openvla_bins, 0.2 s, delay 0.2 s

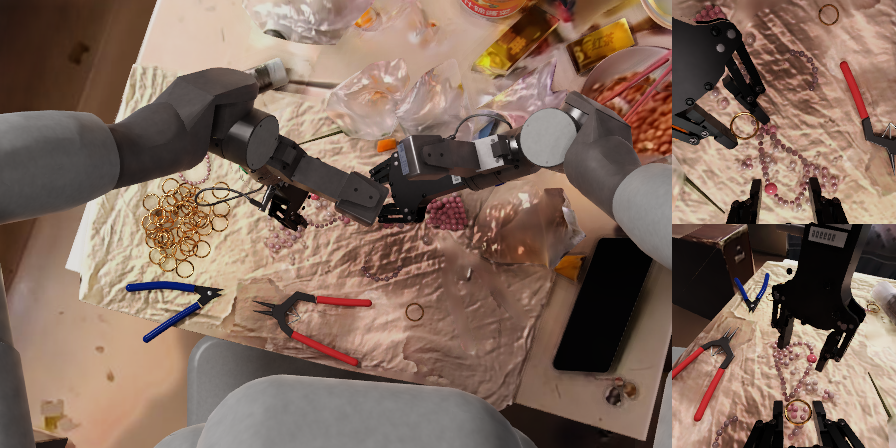R 41 -30 1228, -82 26 51, -17 -96 21, 27. L -35 -27 1233, 27 31 91, -44 88 -17, 44. Camera 1277, 0 -18 -98

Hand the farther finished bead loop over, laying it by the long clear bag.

129 128 128 128 128 128 83 128 129 128 128 128 128 220
